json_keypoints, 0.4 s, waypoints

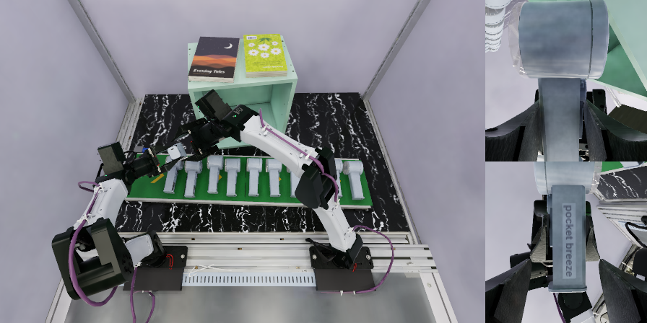R 289 213 243, 6 73 -68, -70 -45 -55, 64. L 298 239 206, 65 -66 -37, 72 39 57, 38. Camera -117 8 853, 51 1 -86, 1 -100 -1
{"right": {"points": [282.0, 125.2, 324.5, 318.7, 232.0, 266.0, 259.3, 193.8, 219.9]}, "left": {"points": [219.7, 318.0, 249.9, 318.9, 250.0, 222.2, 277.1, 227.1, 189.2]}}

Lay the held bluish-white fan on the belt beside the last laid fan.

{"right": {"points": [286.9, 61.6, 330.7, 324.7, 165.4, 267.9, 268.8, 123.6, 221.2]}, "left": {"points": [220.9, 318.3, 254.1, 306.6, 242.0, 217.4, 292.3, 234.2, 205.8]}}
